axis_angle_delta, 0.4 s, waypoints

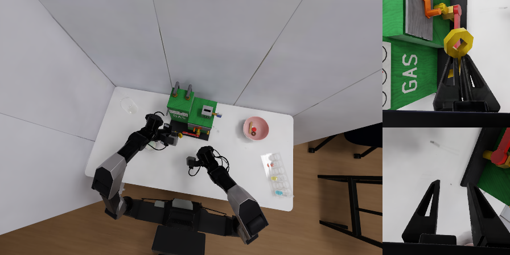R 357 -60 73, 49 27 -83, 82 19 55, 30. L 413 86 146, 29 -67 -68, -89 6 -44, 7. Camera 235 -16 952, 27 4 -96, 16 -99 0

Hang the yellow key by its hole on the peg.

right position: -1.5 -4.7 -0.1; rotation: 0.07 0.60 -0.80 26.6; gripper: 3.5
left position: 0.7 2.7 1.5; rotation: -0.75 -0.07 0.65 26.1; gripper: 0.0
